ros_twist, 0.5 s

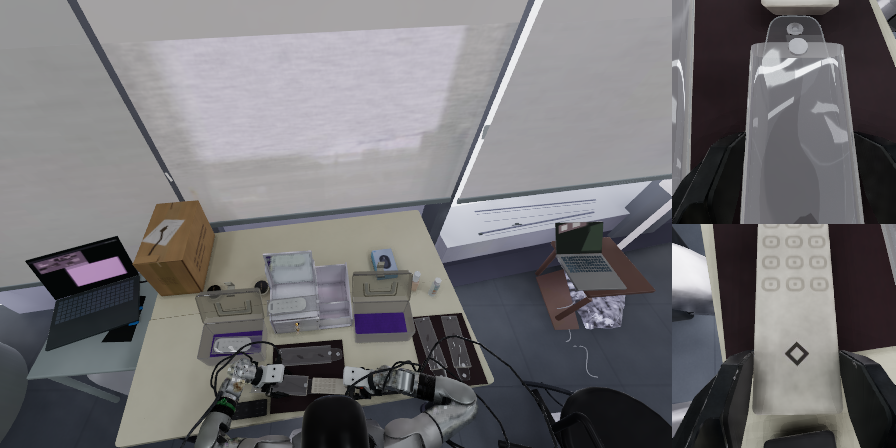R 177 -44 45, 9 64 -77, 99 -14 0, 44. L 202 146 19, -10 -74 -66, -99 13 1, 55. Camera -46 6 1071, 65 -4 -76, -7 -100 0

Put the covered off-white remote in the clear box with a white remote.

right_twist: {linear: {x: 0.001, y: 0.005, z: -0.028}, angular: {x: 0.00, y: 0.00, z: 0.00}}
right_gripper: {position: 0.027}
left_twist: {linear: {x: 0.001, y: 0.002, z: 0.001}, angular: {x: 0.00, y: -0.01, z: 0.02}}
left_gripper: {position: 0.039}
